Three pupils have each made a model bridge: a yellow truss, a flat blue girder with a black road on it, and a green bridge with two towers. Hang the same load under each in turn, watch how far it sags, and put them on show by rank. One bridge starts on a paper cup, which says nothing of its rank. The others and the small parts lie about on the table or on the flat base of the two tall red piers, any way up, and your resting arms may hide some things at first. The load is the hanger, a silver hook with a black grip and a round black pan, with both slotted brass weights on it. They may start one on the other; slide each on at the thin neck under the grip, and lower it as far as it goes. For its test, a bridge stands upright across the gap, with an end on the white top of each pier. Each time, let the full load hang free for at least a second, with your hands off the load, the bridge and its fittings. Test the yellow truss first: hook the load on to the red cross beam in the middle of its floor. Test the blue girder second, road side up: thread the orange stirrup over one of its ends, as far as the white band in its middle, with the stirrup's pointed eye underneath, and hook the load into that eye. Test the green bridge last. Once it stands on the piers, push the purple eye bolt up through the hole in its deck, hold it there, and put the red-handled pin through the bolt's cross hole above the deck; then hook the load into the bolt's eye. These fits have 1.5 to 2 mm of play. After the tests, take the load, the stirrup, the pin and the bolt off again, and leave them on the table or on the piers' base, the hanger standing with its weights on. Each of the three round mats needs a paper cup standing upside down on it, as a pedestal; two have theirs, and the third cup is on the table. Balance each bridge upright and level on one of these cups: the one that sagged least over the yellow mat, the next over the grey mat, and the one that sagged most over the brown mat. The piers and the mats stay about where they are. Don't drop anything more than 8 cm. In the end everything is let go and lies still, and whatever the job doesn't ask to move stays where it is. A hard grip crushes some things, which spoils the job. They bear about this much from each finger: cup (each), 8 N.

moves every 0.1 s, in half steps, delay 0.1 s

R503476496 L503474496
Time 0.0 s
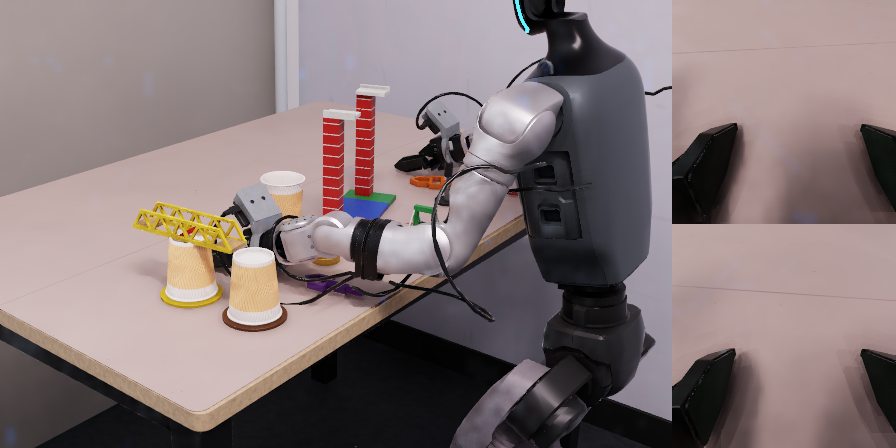C521 R539637684426536557559494580082e595608620 L465638576435535567571498570082e536616527

R507452495 L507448495
R511420491 L509412493
R513402492 L507380495505500507500
R516394490 L507372493503500506500
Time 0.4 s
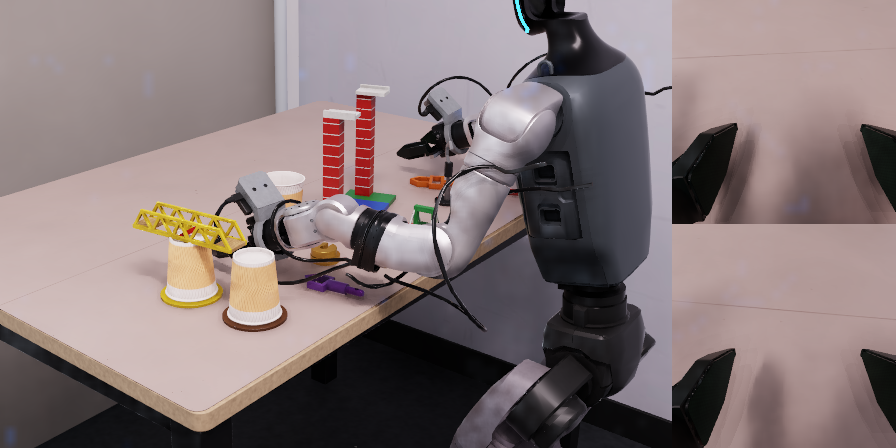C521 R540631683426537557559493581082e598608620 L467634575436539567571497570082e536616525

R516396488 L509372491503500506500
R520416487496500499500 L510386489503504506500
R522434487496496499500 L512408486501506504500
R531452478494484497500 L518430472498518502500
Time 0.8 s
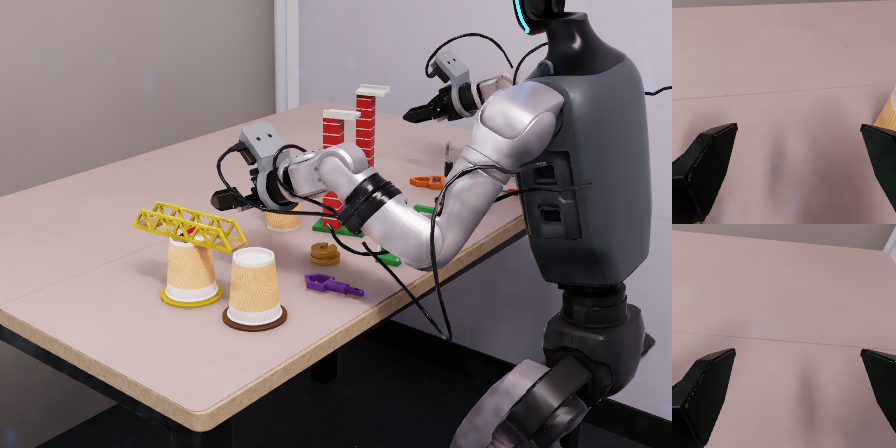C521 R542613682426536557558493581082e602606622 L469616573436538567572497570082e531612523

R541464467493472495500 L523442463496530501500
R550470459493464491500 L527446451494538503500
R551470455491460491500 L531448450494542501500
R562462446491452491500 L530444448494542501500
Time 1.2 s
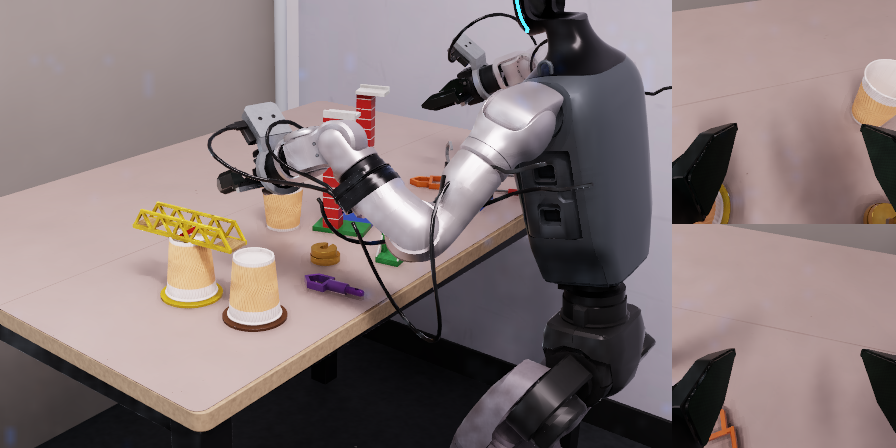C521 R548606677421541545546492588082e610601625 L473608567448544573581499558082e528605515

R571454439489446488500 L530442448494544501500
R580444430489438488500 L530442448496544501500
R585438427489434488500 L528442445495544503500
R584440433489438490500 L528444445494542503500
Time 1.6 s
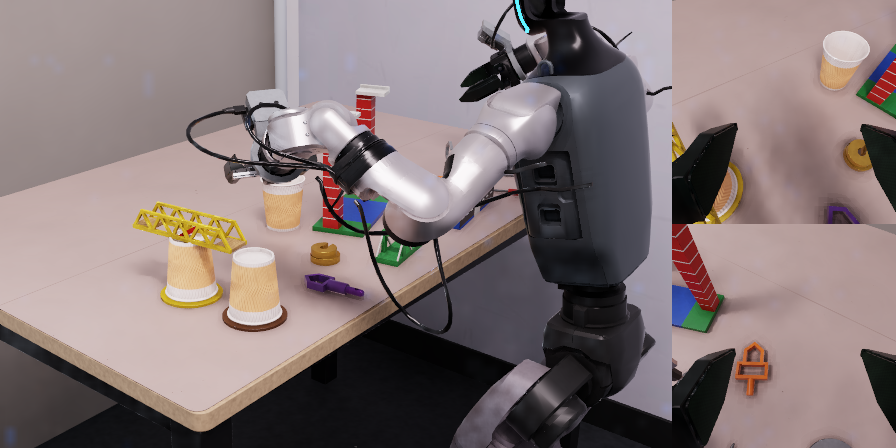C521 R562600664416554510508495600082e623589626 L480601556474552581595498532082e529592503

R577440440493444493500 L526444441491542505500
R558452458495458495500 L524448443491538505500
R544464472496472497500e517458492 L522454446493536505500
R526478487498488500500e513464492 L518464458495528505500
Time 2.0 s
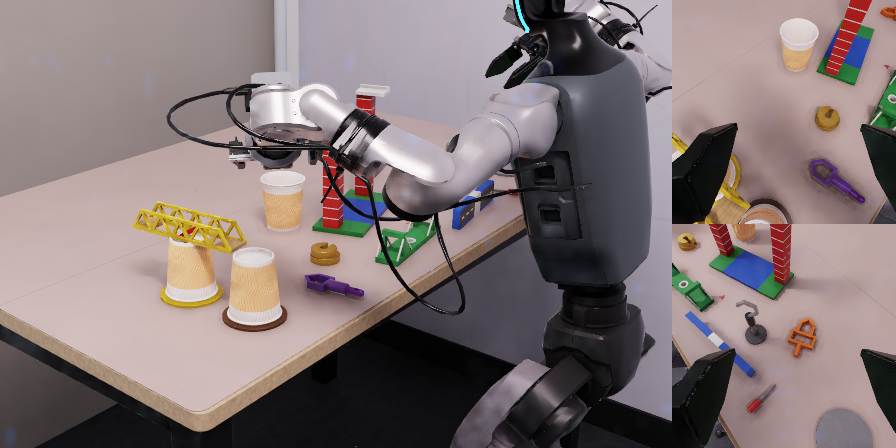C521 R574592654422560480475501597082e629580625 L486594547496557582600497507082e529582500

R513482496499496504500 L513472467495522505500
R501484504501500508500 L508476487501514506500
R501486506501502506500 L500474500505508509500
R501490506 L497480504507504509500
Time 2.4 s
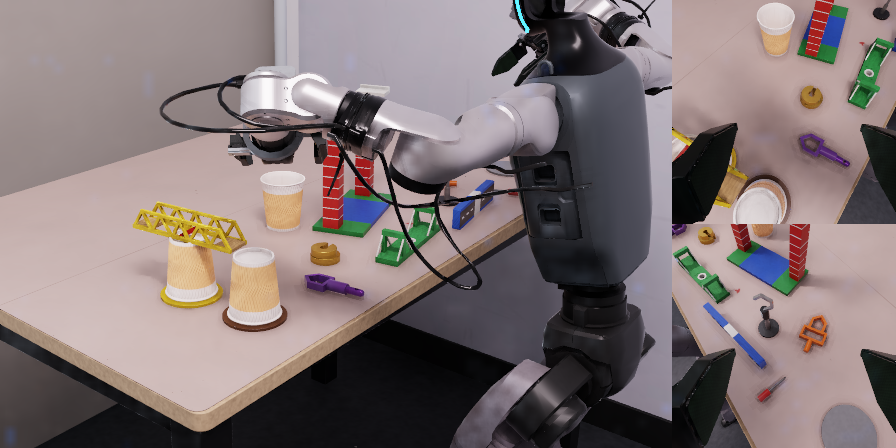C521 R576591652424560475470502595082e630576624 L489592541505561579600496496082e530574499

R503492506 L496484501503502508500
R503494505 L496484501503502508500
R501496504 L496484501503502506500
L496486499503502506500
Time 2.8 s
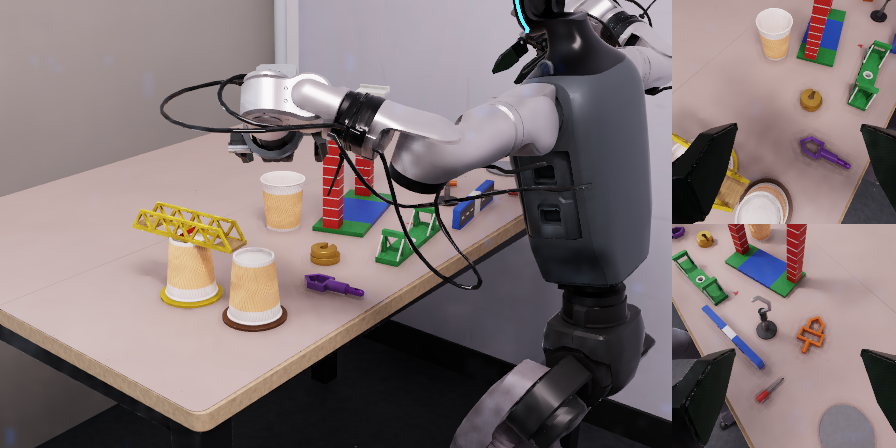C521 R577590653423559476471502596082e630576624 L489592542505560580600497495082e530574499

L498490500
hold
hold
hold
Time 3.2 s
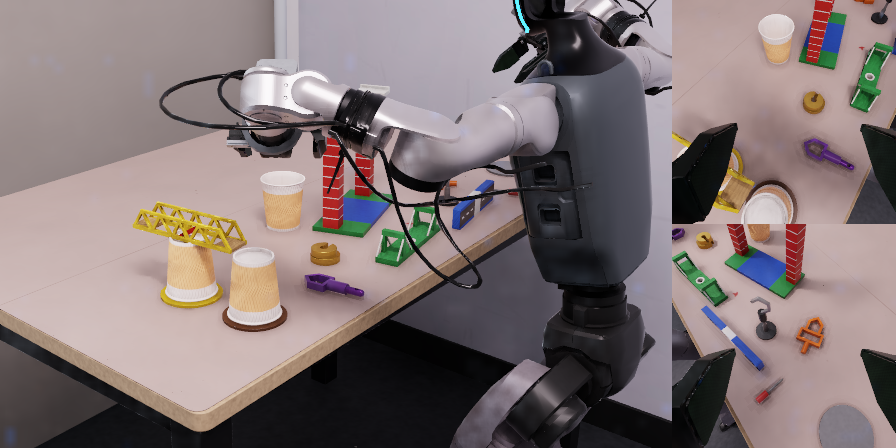C521 R577590653423559476471501596082e630576624 L488590542505559581600499495082e530574499

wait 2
L486510498502482500500
L474520496504466503500
L455536492507442505500
L441540488509428509500
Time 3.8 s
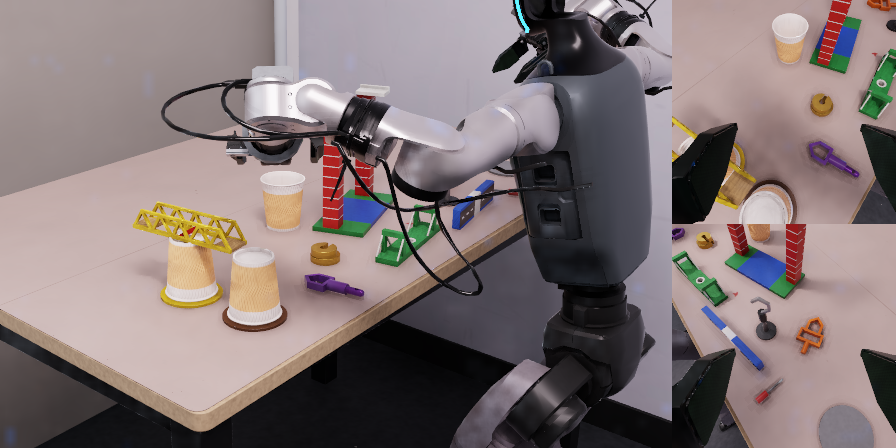C521 R577590653423559476471501596082e630576624 L486593541494557582600499508082e532577498

L433544485511418510490
L433544485509416509490
L440546484507420505487e515564506
L445544486507426505492e508564517
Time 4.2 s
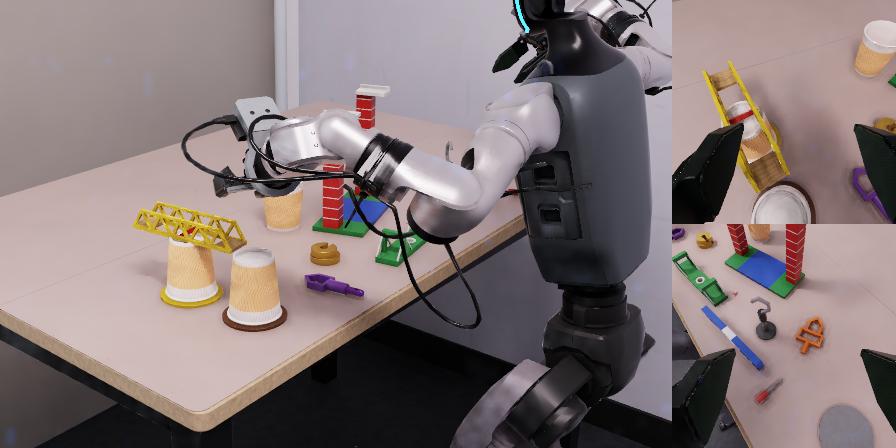C521 R577590653423559476471501596082e630576624 L474601538453550573584501554071e536589496

L455540490507438505493
L465540493506448503500
L475530494502462500500
L482522498500474500500
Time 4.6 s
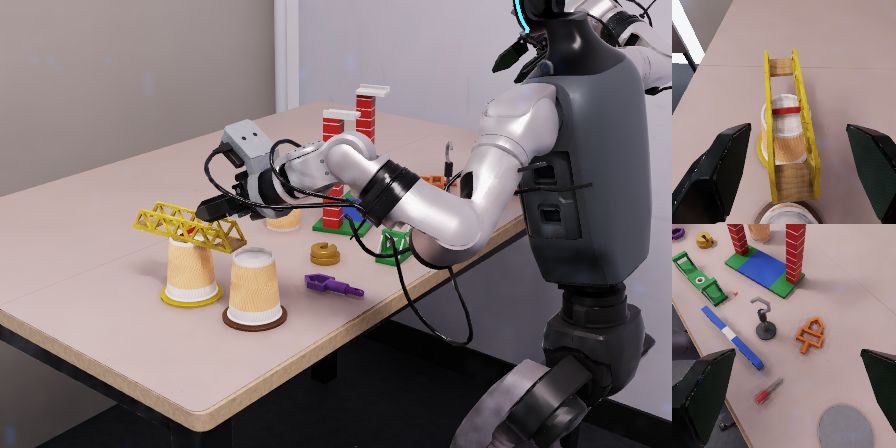C521 R577590653423559476471501596082e630576624 L466607536427544552558499582063e537599500

L492514501498486500500
L499510504
L503504505
L503502506
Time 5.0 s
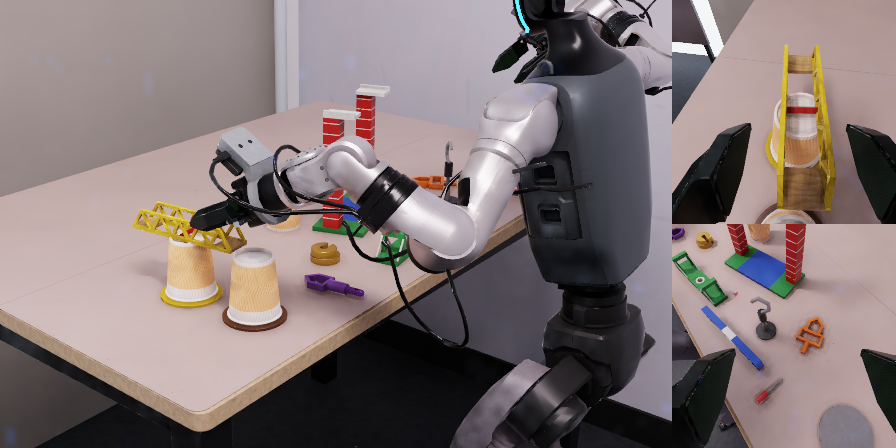C521 R577590653423559476471501596082e630576624 L464609535423544545550498587063e536602503

L503502506
L503502506
L503502506
L501502504
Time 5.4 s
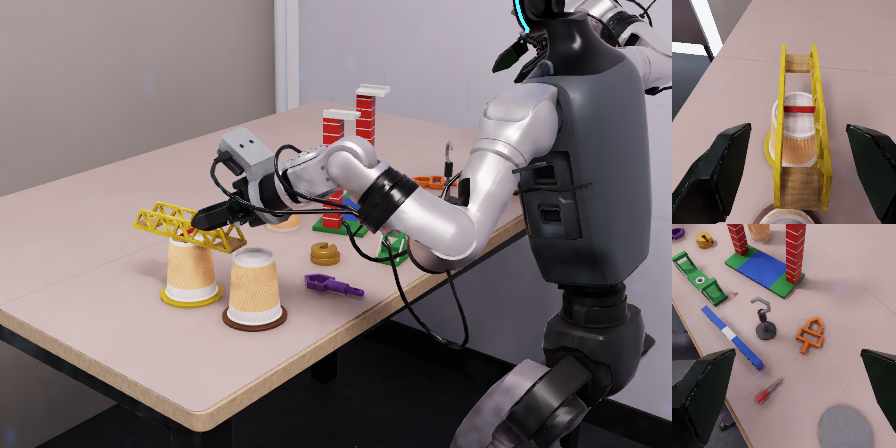C521 R577590653423559476471501596082e630576624 L464609535423544545550499586063e536602503

hold
hold
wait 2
L489510505
L482518510502502502500
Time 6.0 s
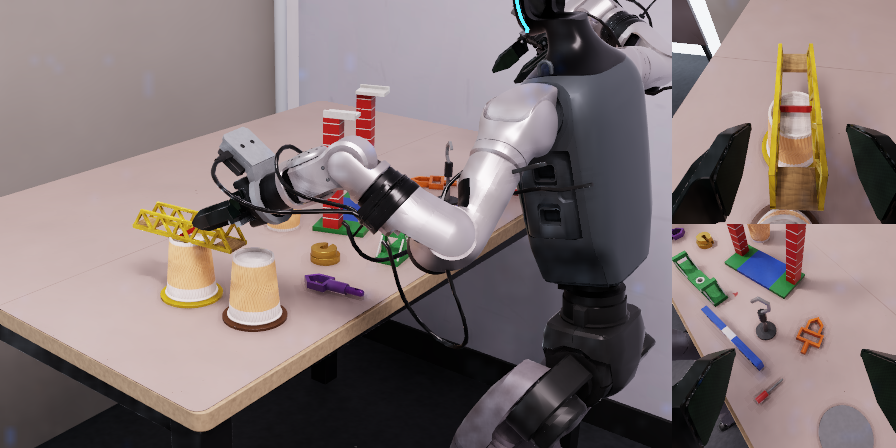C521 R577590653423559476471501596082e630576624 L464609536423545546551499586063e536602503

L481522507
L483522504
L485516504
L487516504
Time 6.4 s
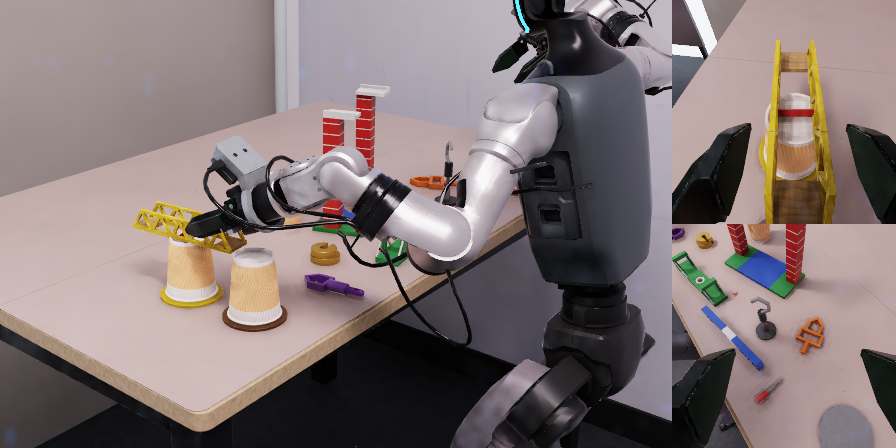C521 R577590653423559476471501596082e630576624 L462613538423544547551498586063e535603504

L492512503
L492512503
L492510503
L490512503
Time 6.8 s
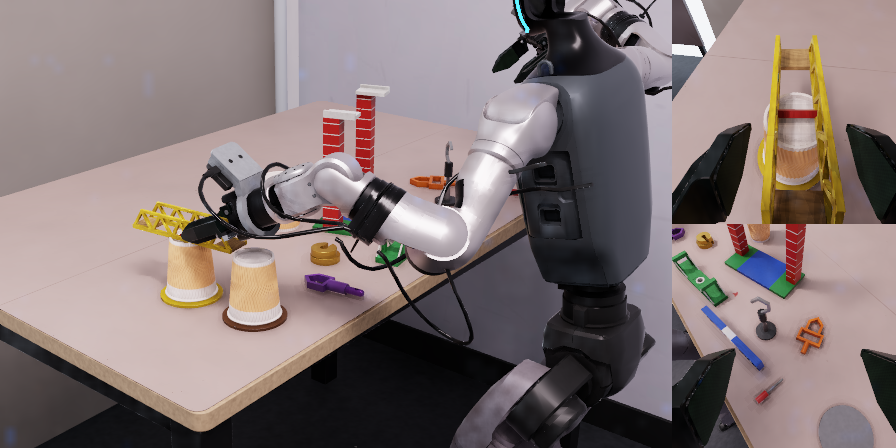C521 R577590653423559476471501596082e630576624 L460615539423544547551498586063e535604505

L492510501
L494506499500498502461
L498502500500500502461
L498500500500500502475
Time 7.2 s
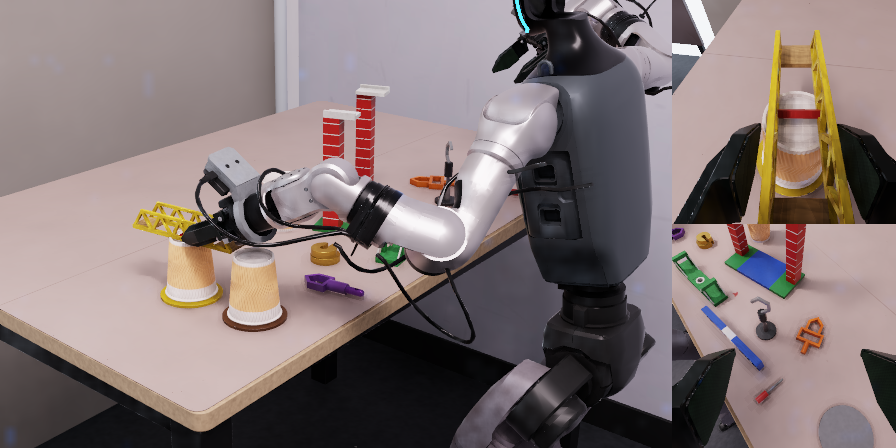C521 R577590653423559476471501596082e630576624 L459617539423544547551498586043e535604506

L498498500500500502489
L498498498500500500489
L498500498500500500489
hold
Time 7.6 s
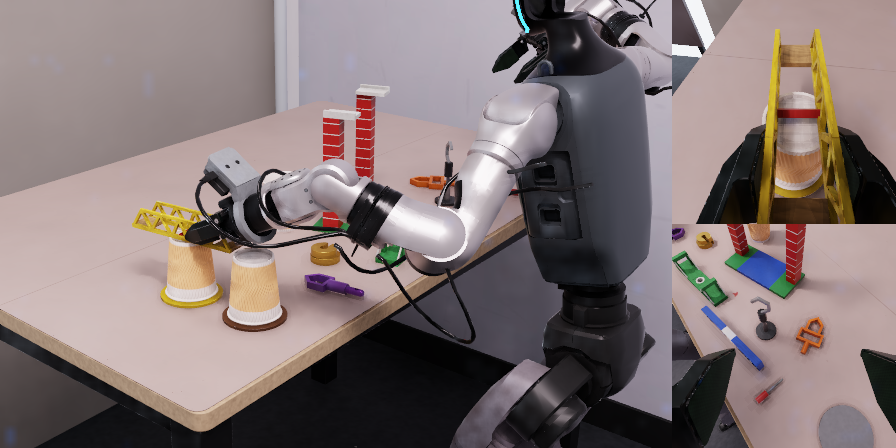C521 R577590653423559476471501596082e630576624 L459617539423543547551499586036e535604506

hold
hold
hold
L500482500
L500466500
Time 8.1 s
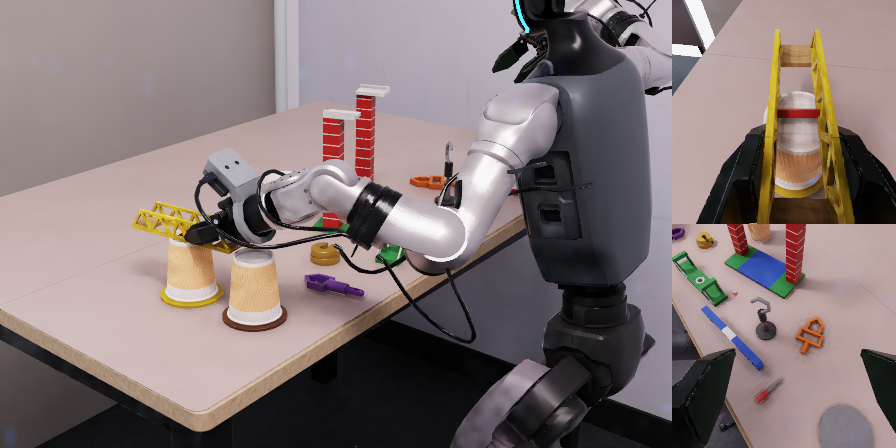C521 R577590653423559476471501596082e630576624 L459617539423543547551498586036e535604506

L505456511502502498490
L511456524504506499490
L525454554505516495490
L538452578507526493490
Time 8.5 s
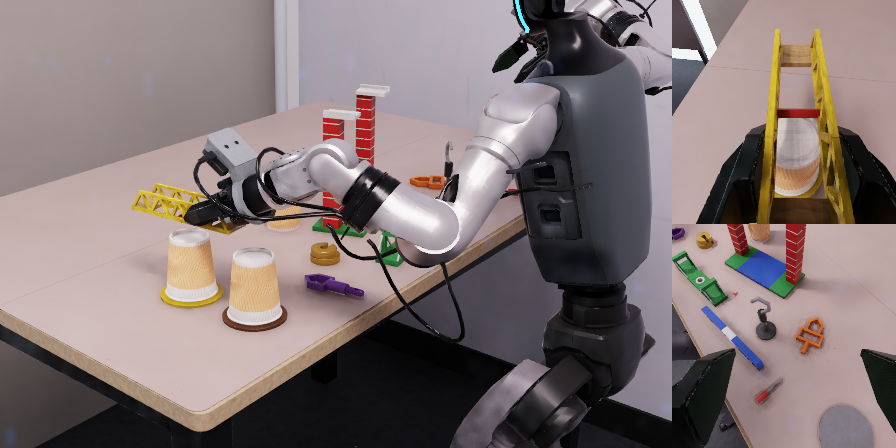C521 R577590653423559476471501596082e630576624 L459609541424543548553499585036e532601507

L551448598507536493490
L560454603503542490490
L565456602501546492490
L567462598501546494490
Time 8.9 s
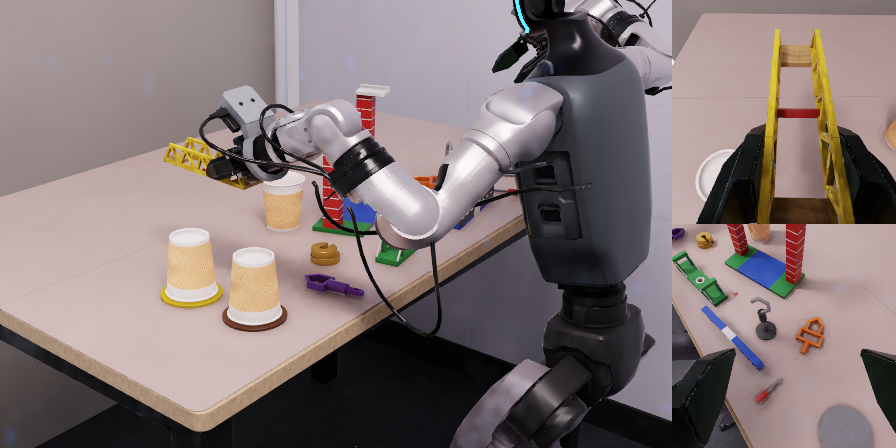C521 R577590653423559476471501596082e630576624 L466598557436542564569495573036e526598510

L568470592499546496490
L566472590499548496490
L565476584496548497490
L563480582496548497490e479460517
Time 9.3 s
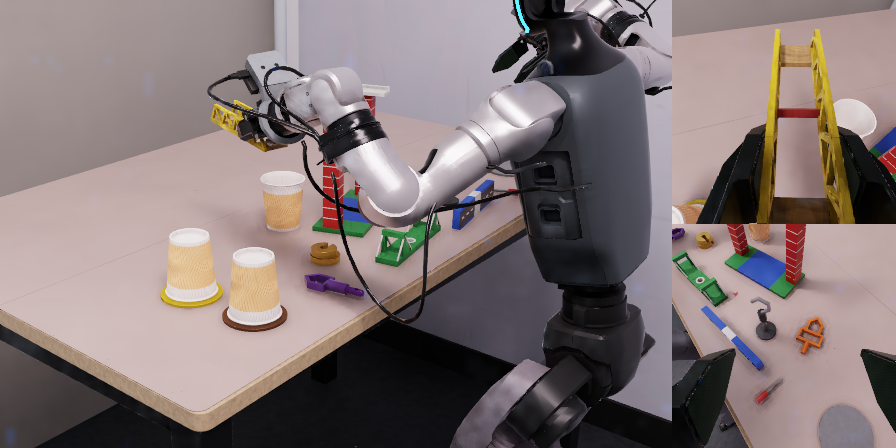C521 R577590653423559476471501596082e630576624 L477590573455542579586495551036e521592515

L562486579496546497490e481462520
L562486579498546498490
L564492580498546498490
L564492578496546499490
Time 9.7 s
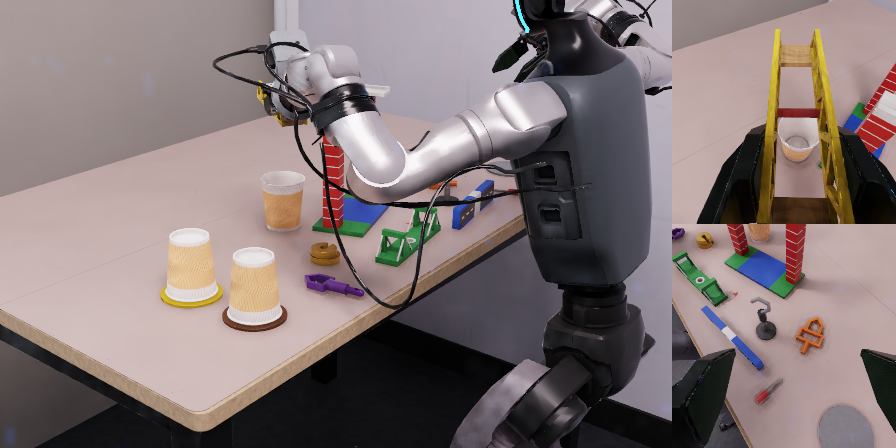C521 R577590653423559476471501596082e630576624 L487586587478543588597497526036e517586519

L562496575496544499490
L560498575496544499490
L562502573496544499490
L562502573496544501490
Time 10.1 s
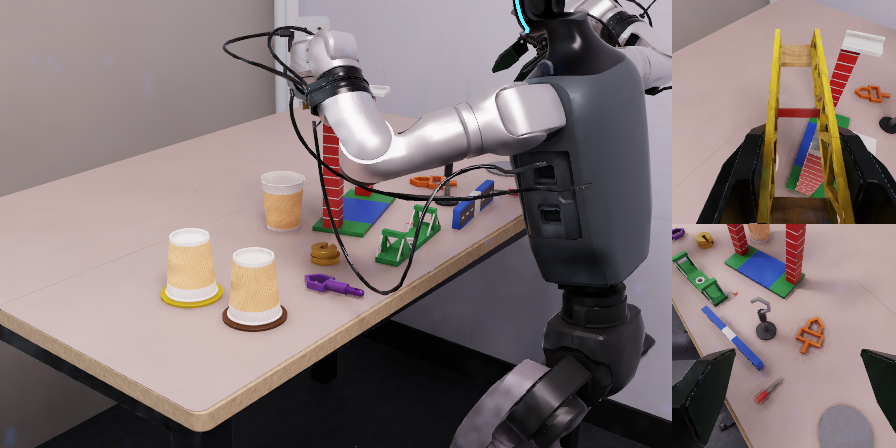C521 R577590653423559476471501596082e630576624 L499584600503544590600498498036e514582528

L561506567498540502490
L558508561500538500490
L546506547500528500490
L535502537502522500490
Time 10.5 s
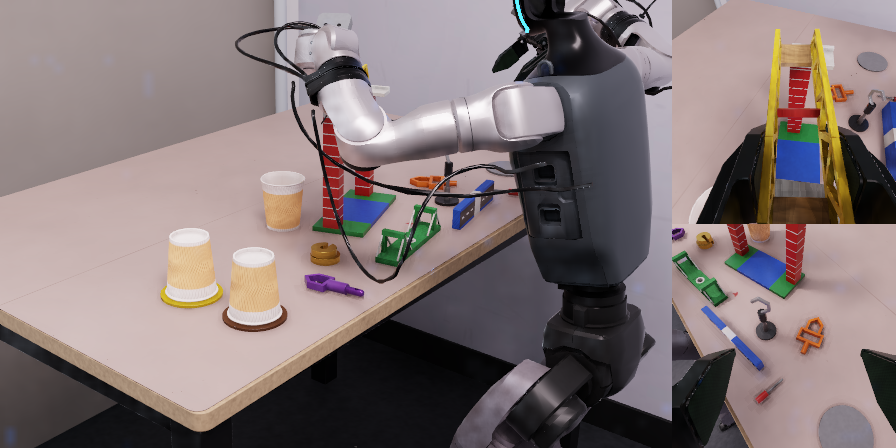C521 R577590653423559476471501596082e630576624 L509585611524545586597498474036e513581536

L519498521502512500490
L511494512502506500490
L505490507
L505488505
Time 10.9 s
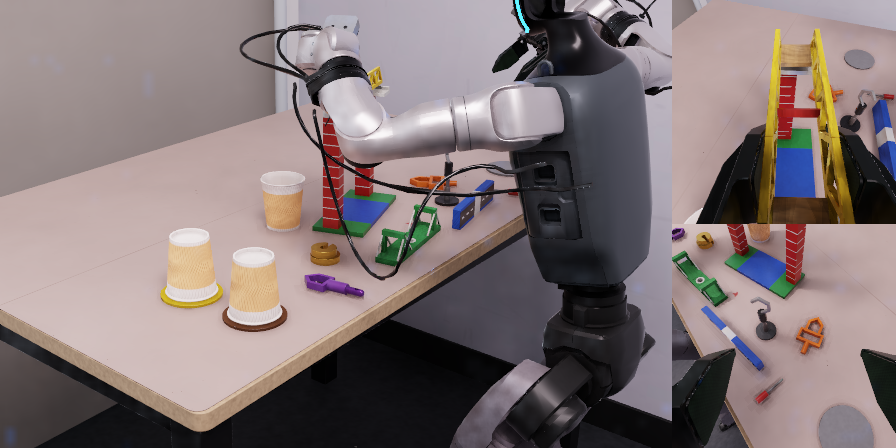C521 R577590653423559476471501596082e630576624 L512587614529545584595498468036e513581539

L505490505
L505490505
L503492505
L502494502
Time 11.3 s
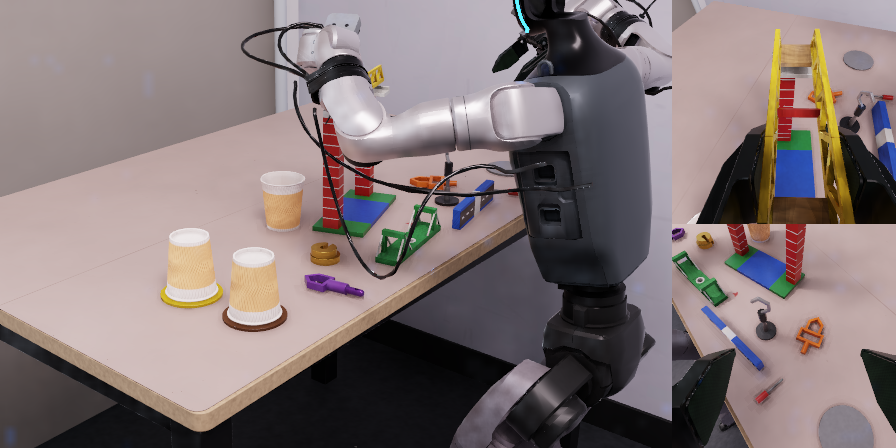C521 R577590653423559476471501596082e630576624 L512586615530545584594499467036e513580540

L500496502
hold
hold
hold
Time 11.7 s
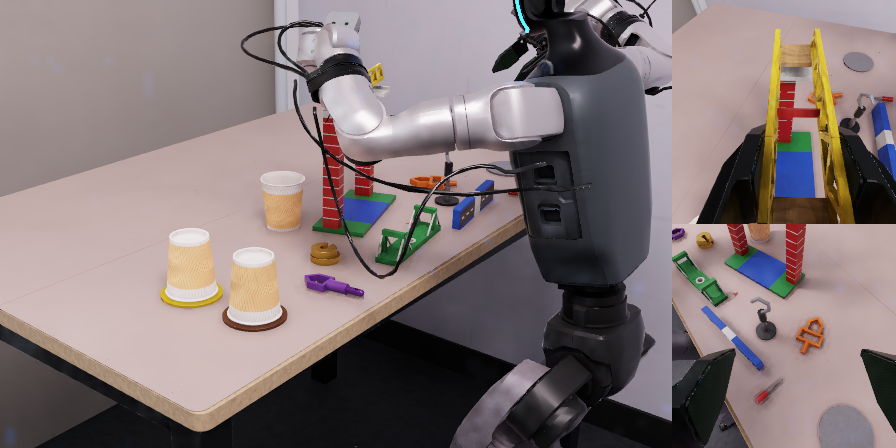C521 R577590653423559476471501596082e630576624 L512586615530545584595498467036e513580540

hold
L500506500
L500514500502500502490
L500518500
L500520500
L500518500
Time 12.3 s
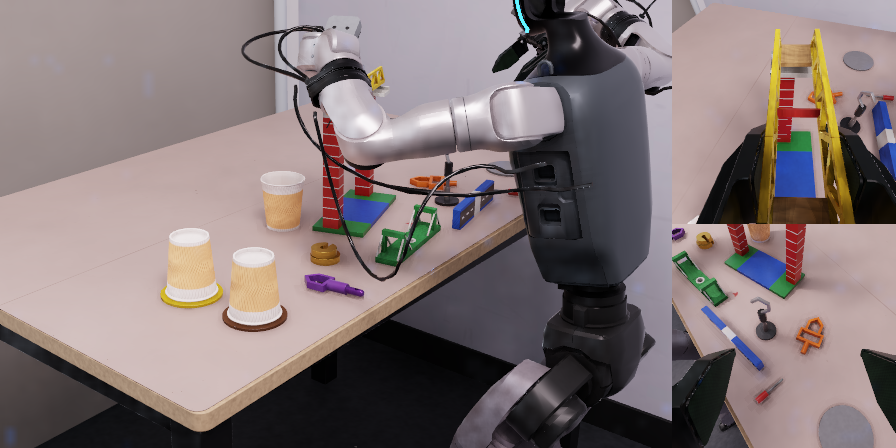C521 R577590653423559476471501596082e630576624 L513587615530544584594499467036e513582540

L500520500
L500518500
L500512500
L500508500
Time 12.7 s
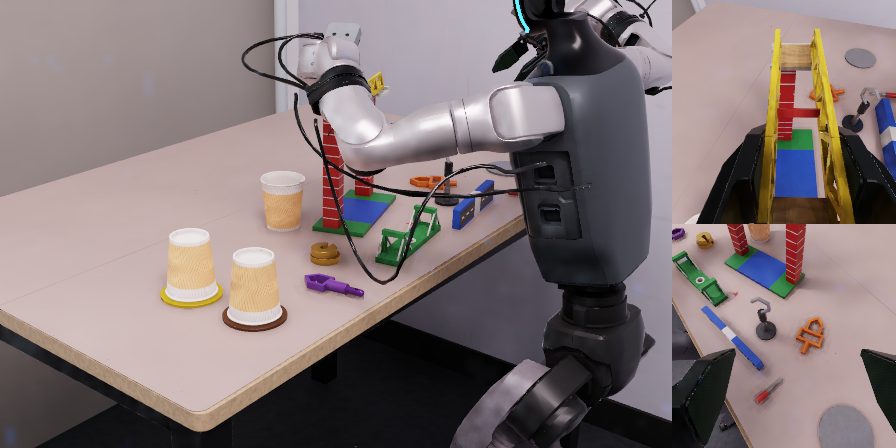C521 R577590653423559476471501596082e630576624 L512589615530544585594499467036e514583539

L502506498500500502522
L502506498500500502522
L500506498500500500515
L498506498
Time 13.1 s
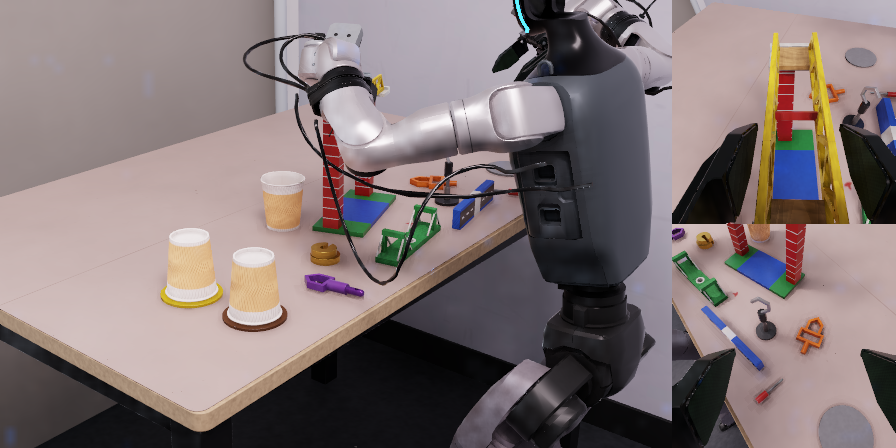C521 R577590653423559476471501596082e630576624 L513590615530544585594500467055e514583539

L498504498
hold
hold
hold
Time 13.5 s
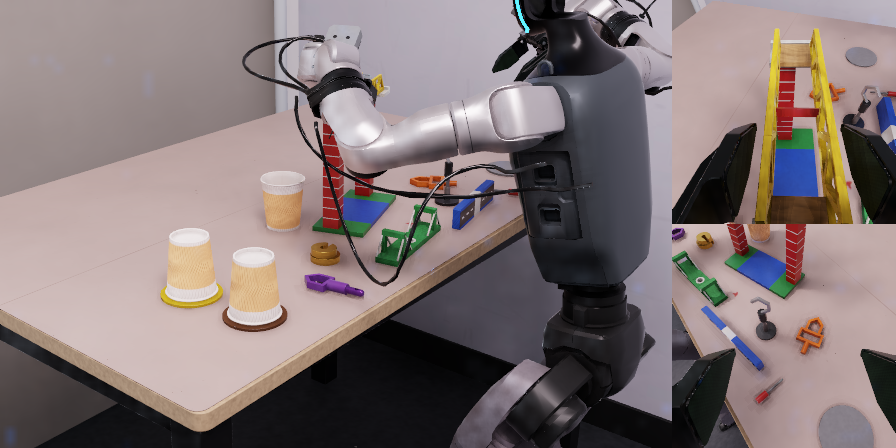C521 R577590653423559476471501596082e630576624 L513590615529544585594500467056e514584539

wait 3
L497486492
L494474483
L491464475
L496458473498502500500
L496460469
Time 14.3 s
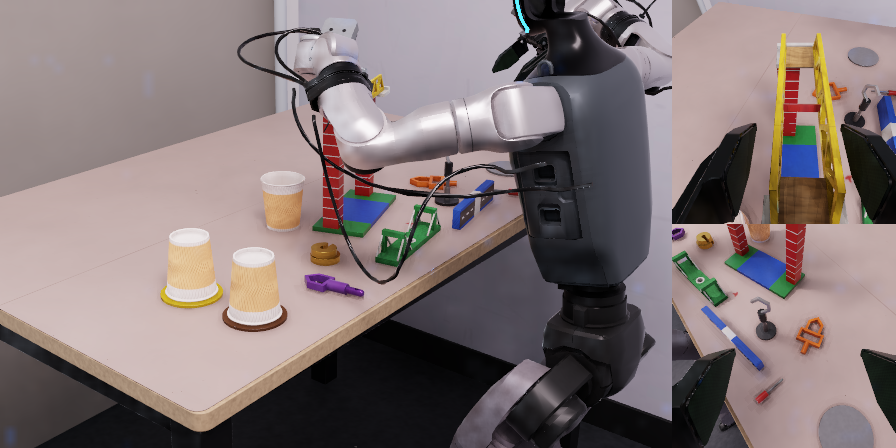C521 R577590653423559476471501596082e630576624 L510586612528545585595501468056e513581536

L495464467500500500500
L491482448504494499500
L491494434508490501500
L491526422510486499500
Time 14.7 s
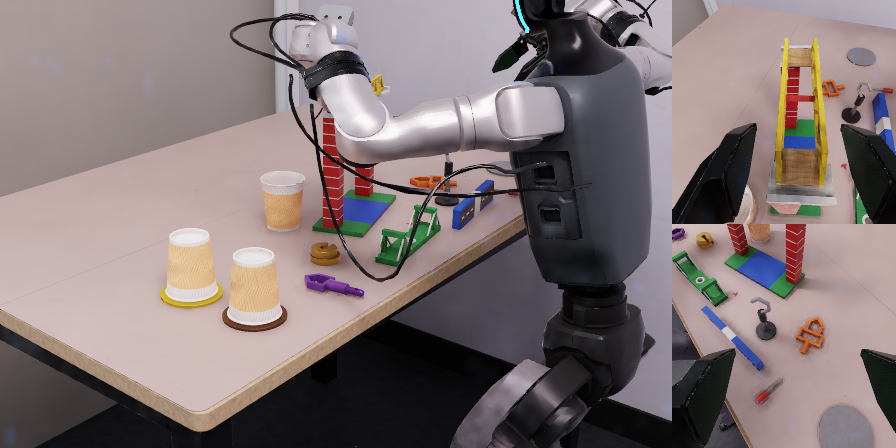C521 R577590653423559476471501596082e630576624 L508582604525545586596502471056e514579530

L491546422512486500500
L492564428512486500505
L489566436514488502505
L486572442512488504505
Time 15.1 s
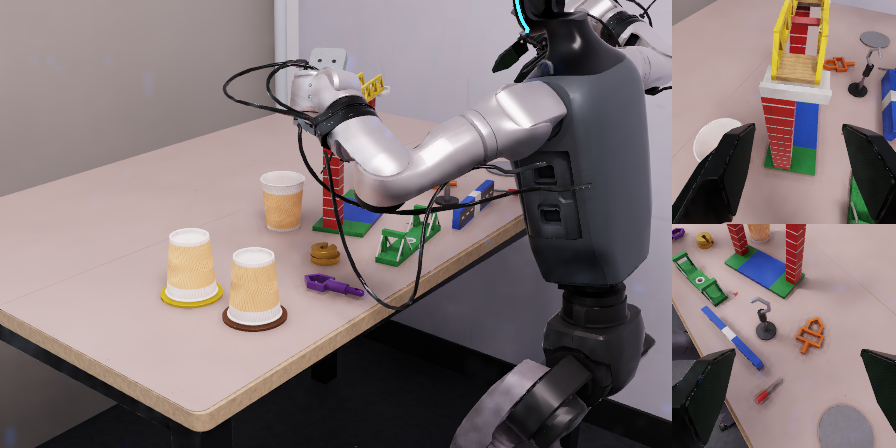C521 R577590653423559476471501596082e630576624 L506596589517543589598498482059e520587514

L480576443509488505500
L476582440505488507500
L476590438503488505500
L478590440499488506500
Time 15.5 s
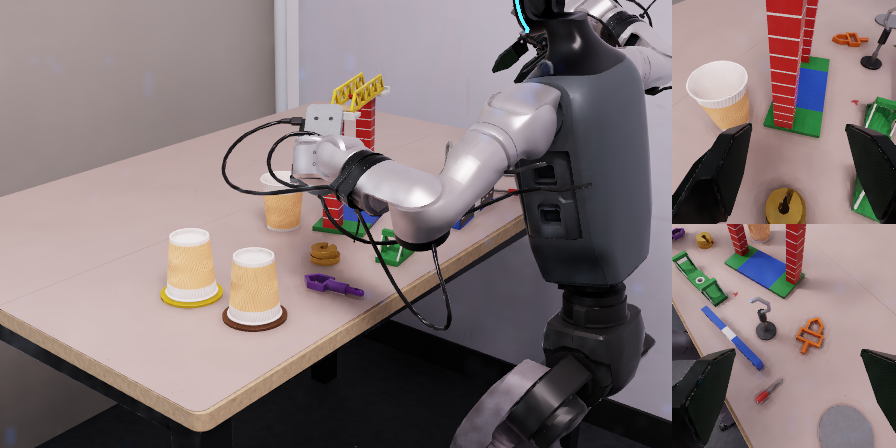C521 R577590653423559476471501596082e630576624 L503612578510540591599498490062e529594504

L481586445497492506500
L486568456495496503500
L493558465496498501500
L501538478
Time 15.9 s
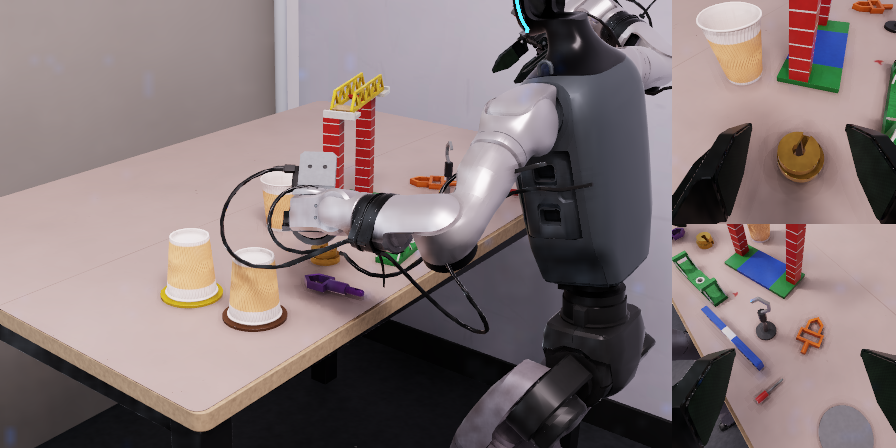C521 R577590653423559476471501596082e630576624 L500625569504540592600501495062e535599502

L504522488
L505512495
L506510497
L506508497
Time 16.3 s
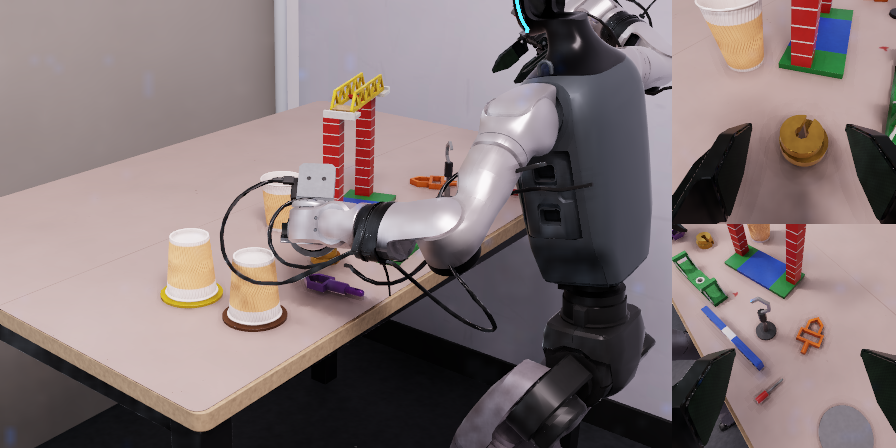C521 R577590653423559476471501596082e630576624 L499627568504541591600502495062e536600502

L506508497
L505508497
L502504498
hold
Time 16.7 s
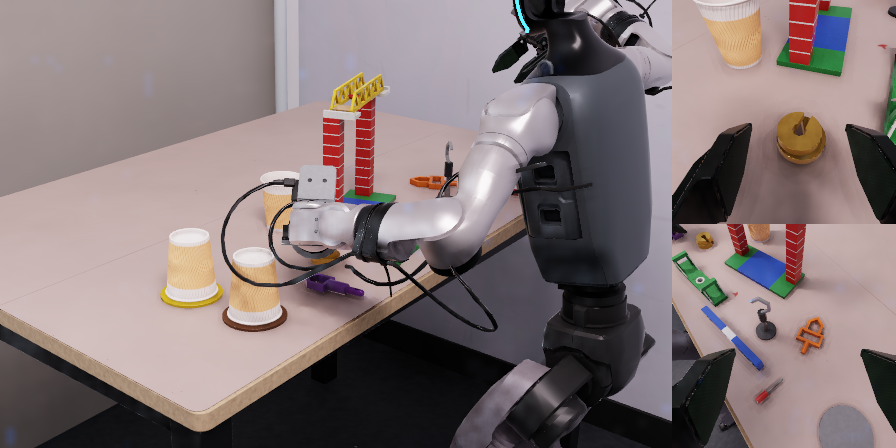C521 R577590653423559476471501596082e630576624 L500628567504541591600501495062e536600502

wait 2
L501514506498494500500
L502524512498492500500
L504524515498492500500
L504520515
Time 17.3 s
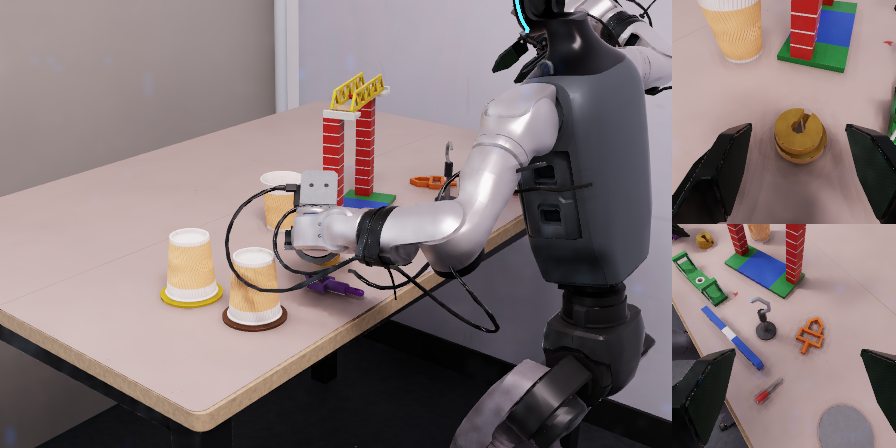C521 R577590653423559476471501596082e630576624 L500631568502542591600500498062e537601502

L502516516
L502516516
L499512510
L499510510
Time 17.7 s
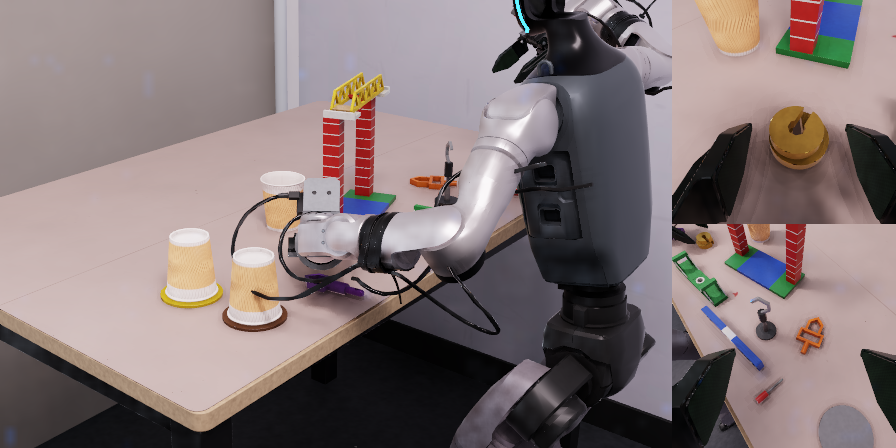C521 R577590653423559476471501596082e630576624 L501634570501542591600499499062e537603503

L498508512
L498510514
L499508510
L499502506500500500463
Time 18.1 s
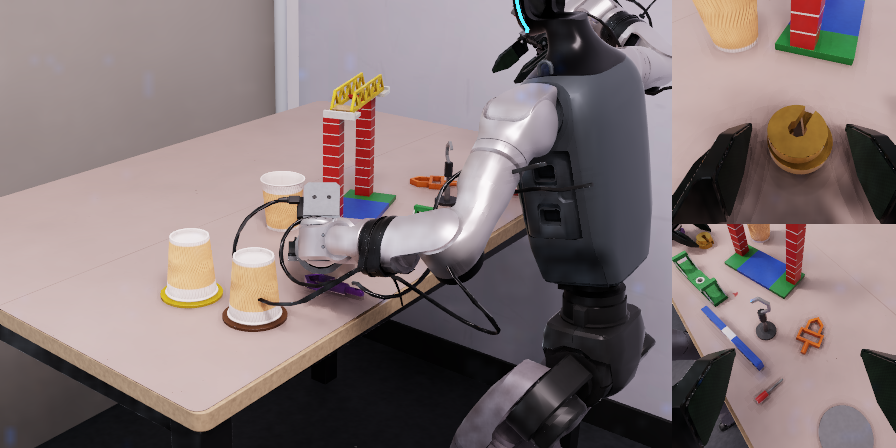C521 R577590653423559476471501596082e630576624 L501636572501543590600499499062e537604505

L499498504500500500463
L499496506502500502476
L499498504502500502488
L501496504502502500488
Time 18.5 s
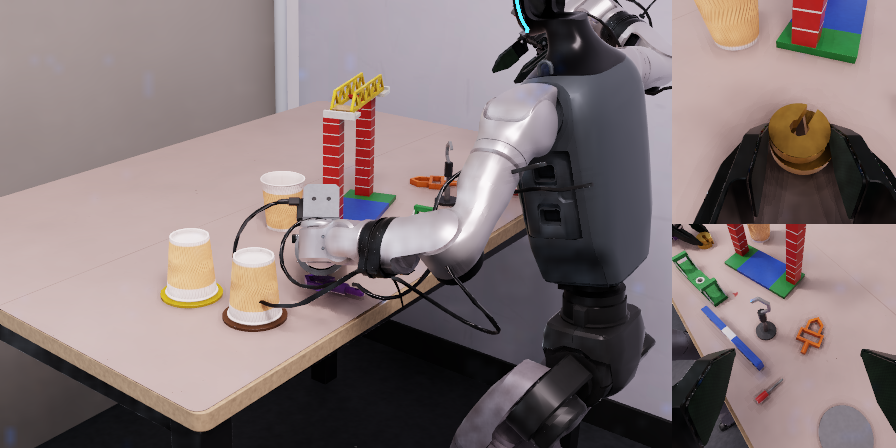C521 R577590653423559476471501596082e630576624 L501637572500543590600499500038e536605505

L501496504502502500488
L499496504
hold
hold
hold
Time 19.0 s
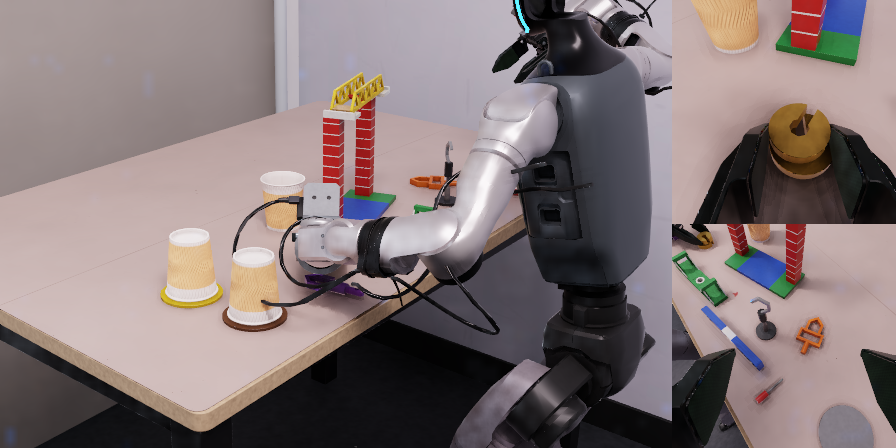C521 R577590653423559476471501596082e630576624 L501636573501542591600500499038e536605505

hold
L502484500
L504468503
L524454517500506500490
L542450530498512498490
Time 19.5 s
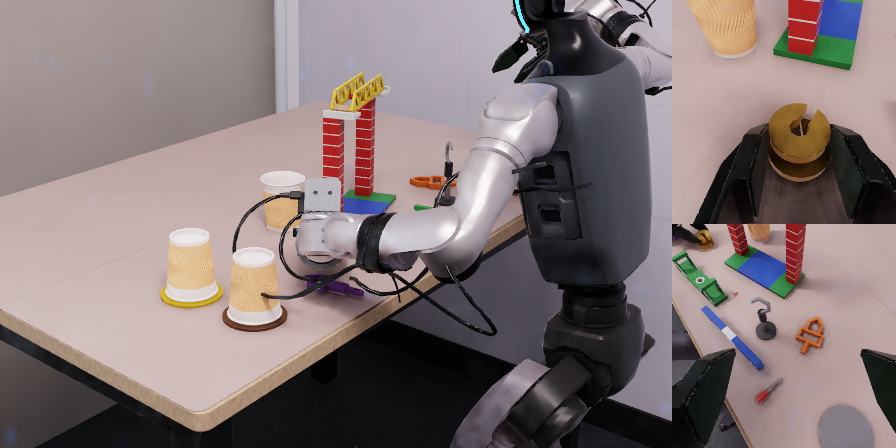C521 R577590653423559476471501596082e630576624 L501634573501543590600500498038e536604505

L571454556497522495490
L587456575497528494490
L596468594497534494490
L596486596493536493490
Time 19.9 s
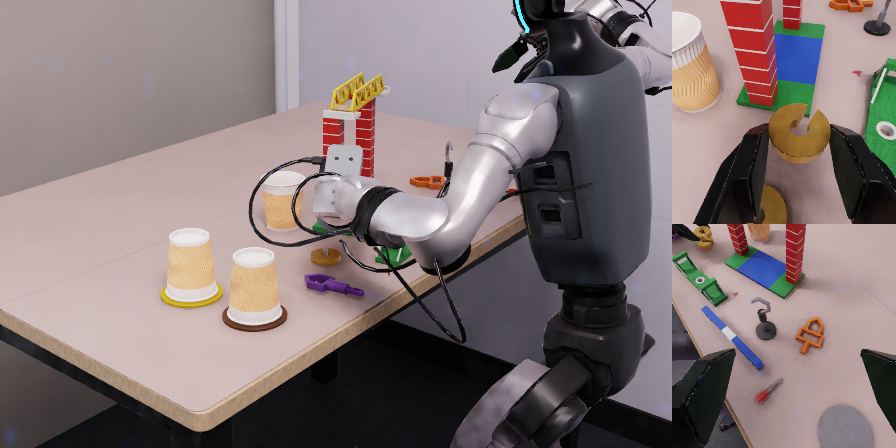C521 R577590653423559476471501596082e630576624 L512625584513543589599500485038e532602507

L593506602493536493490
L589522601493534495490
L581536602494534497490
L573542601494532501490
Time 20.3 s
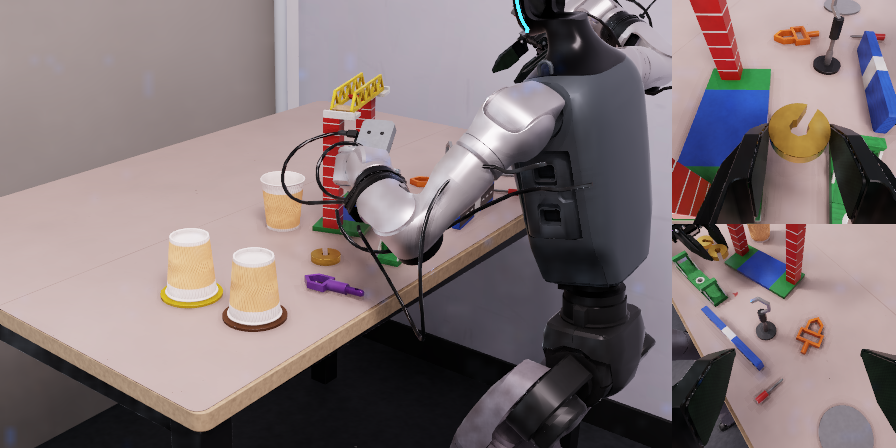C521 R577590653423559476471501596082e630576624 L528623604534542584593497463038e526606523

L569542602497534504490
L566542604499536506490
L550538592499536506490
L536532578499532506490
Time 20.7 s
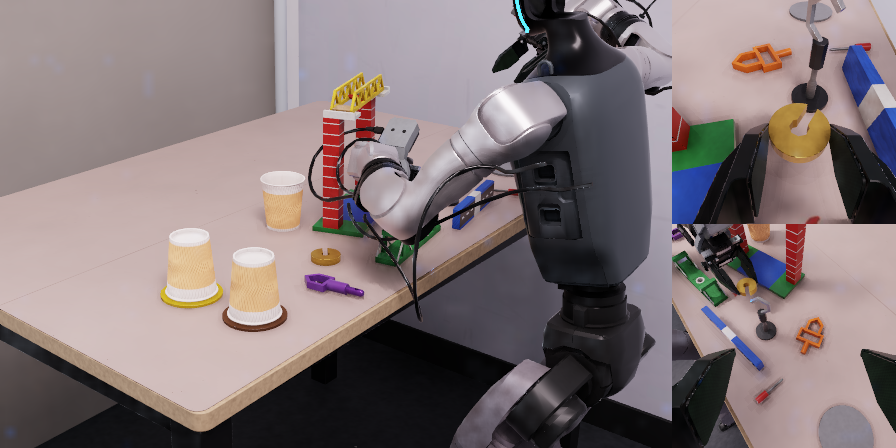C521 R577590653423559476471501596082e630576624 L540628623551542575583498445038e526607543

L524522548499520504490
L522514527500510502490
L515504510
L511496508
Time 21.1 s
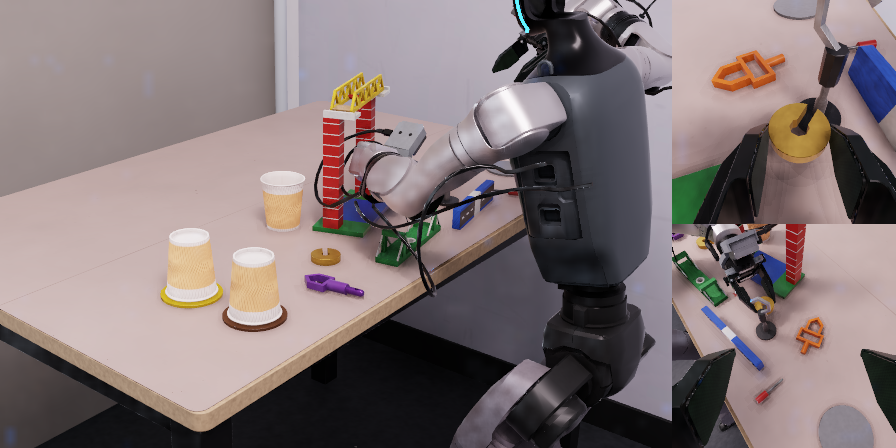C521 R577590653423559476471501596082e630576624 L544632631558543569577498436038e529605555

L507492505
L505492505
L505492505
L507492505
L506494503
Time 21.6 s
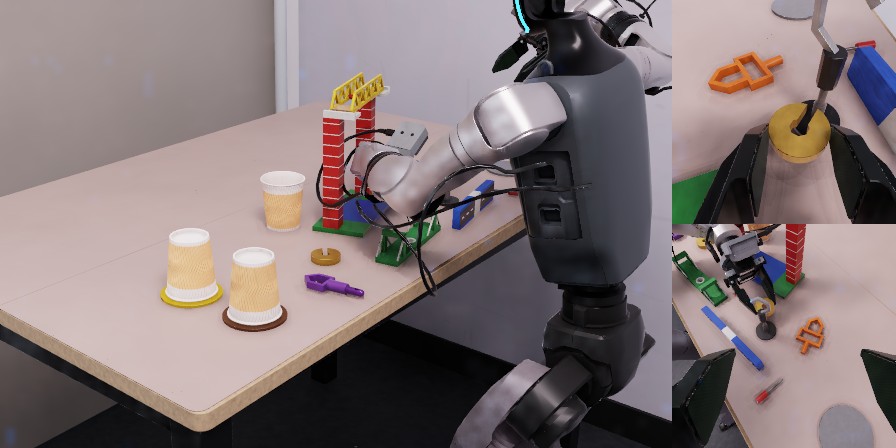C521 R577590653423559476471501596082e630576624 L545632631558543569577499436038e529605556

L504496503
L504498503
hold
hold
